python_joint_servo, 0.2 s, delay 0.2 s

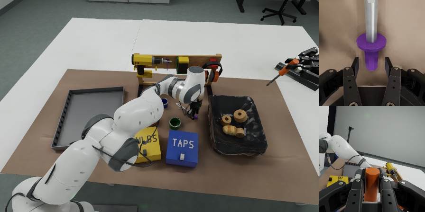R joints -19 0 -14 -104 79 63 -123, 504 -395 491, 5 100 -4, 97 -3 25, 21. L joints -48 55 4 -54 -13 111 -96, 569 -146 23, -8 -14 -99, 86 -52 0, 50. Camera 17 7 866, 58 7 -81, 10 -100 -1
right.servo_j([-0.334, 0.007, -0.246, -1.819, 1.381, 1.092, -2.142])
right.gripper.move(0.021)
left.servo_j([-0.833, 0.960, 0.068, -0.949, -0.223, 1.946, -1.677])
left.gripper.move(0.050)

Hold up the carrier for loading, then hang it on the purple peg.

right.gripper.move(0.000)
left.servo_j([-0.833, 0.953, 0.068, -0.959, -0.227, 1.944, -1.667])
